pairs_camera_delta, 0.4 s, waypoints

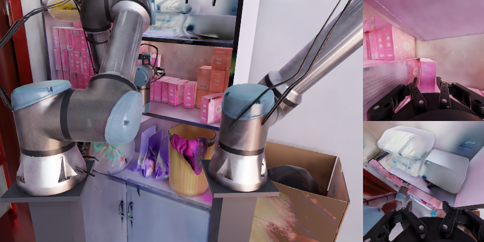R 62 -398 868, -11 62 78, 99 4 11, 88. L -145 -265 1304, 7 -29 95, 100 7 -5, 59. Camera 373, 5 -94 -35

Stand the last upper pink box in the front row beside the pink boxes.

L: position x=+0 y=-2 z=+4 rotation rx=+0.1 ry=+0.0 rz=+0.1 grip=-54
